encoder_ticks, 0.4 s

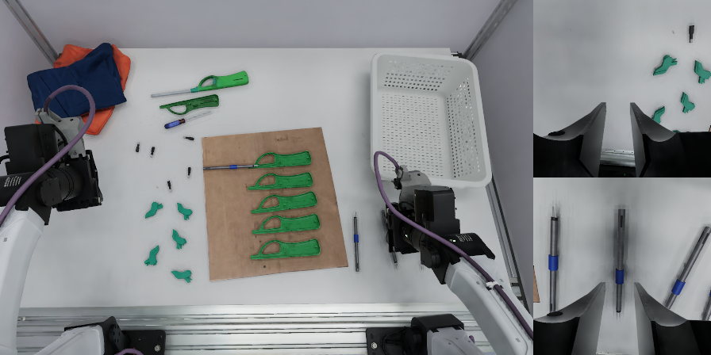R joints 5 63 29 -28 -1 -2, 221 -288 48, 47 5 -88, 12 -99 1, 32. L joints 8 73 61 -49 0 1, 276 346 151, 48 5 -88, 12 -99 0, 21. Camera 10 10 870, 39 -2 -92, -1 -100 1
2103,2762,2382,1732,2040,2021,32,2135,2875,2743,1489,2050,2058,21

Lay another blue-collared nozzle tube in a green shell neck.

2107,2799,2341,1808,2047,2034,31,2135,2875,2743,1489,2049,2057,20
